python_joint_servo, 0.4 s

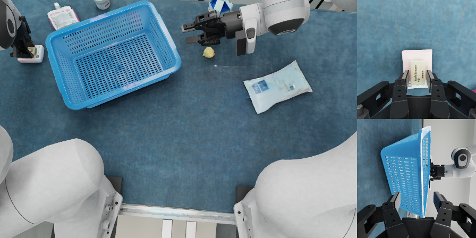R joints -24 39 27 -120 66 111 74, 484 4 106, -18 96 -21, -4 20 98, 56. L joints 31 18 0 -141 15 164 -124, 434 509 45, 6 12 -99, 99 10 7, 30. Camera 1 2 804, 30 2 -95, 7 -100 0
right.servo_j([-0.412, 0.687, 0.474, -2.098, 1.156, 1.932, 1.286])
right.gripper.move(0.056)
left.servo_j([0.536, 0.312, 0.003, -2.454, 0.257, 2.870, -2.157])
left.gripper.move(0.030)

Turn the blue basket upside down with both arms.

left.servo_j([0.546, 0.209, -0.020, -2.477, 0.223, 2.783, -2.140])
left.gripper.move(0.047)
